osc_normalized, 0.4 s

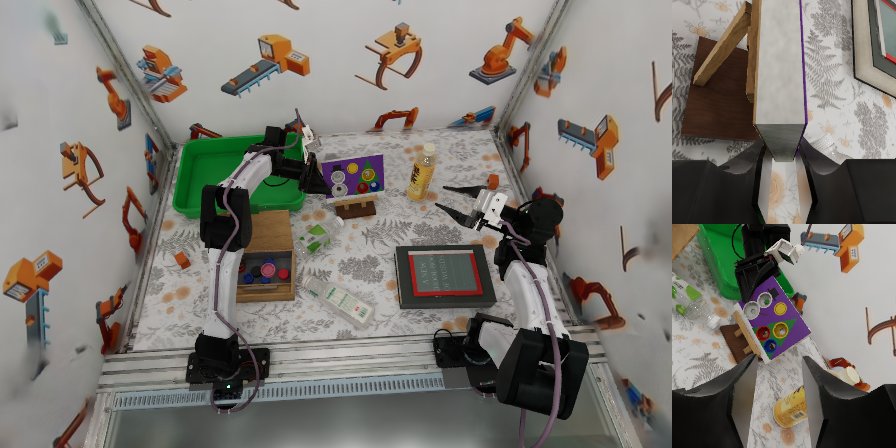R 276 -224 278, 49 87 4, 70 -43 57, 36. L 462 37 93, -6 -95 -31, -88 -10 47, 18. Camera -193 27 950, 52 -1 -85, -5 -100 -2

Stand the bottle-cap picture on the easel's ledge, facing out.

[0.000, 0.000, 0.000, 0.000, 0.000, 0.000, 0.24, 0.001, 0.003, -0.028, 0.022, 0.002, 0.003, 0.27]
